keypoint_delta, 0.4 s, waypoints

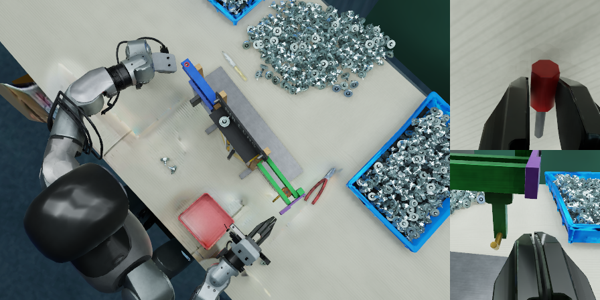R 107 849 -26, 71 2 70, 70 0 -71, 0. L -230 987 365, -13 99 -3, 18 -1 -98, 14. Camera 1013, 0 99 16, 100 0 0

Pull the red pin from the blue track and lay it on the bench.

R499497502500495500500495500 L499511502497501513501500486
